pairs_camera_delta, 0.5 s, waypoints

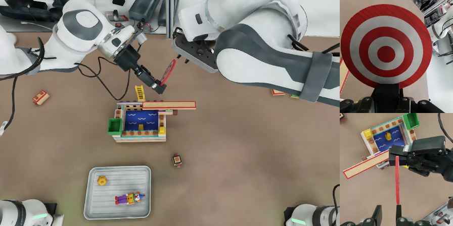R 43 -172 634, -33 17 93, -86 -46 -22, 24. L -38 -83 711, 70 66 29, 11 30 -95, 27. Camera 904, 1 -45 -89

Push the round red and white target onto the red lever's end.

R: position x=+0 y=-1 z=+0 rotation rx=+0.0 ry=-0.1 rz=+0.0 grip=+1 | L: position x=+7 y=+1 z=+10 rotation rx=-0.5 ry=+0.2 rz=-0.4 grip=-27
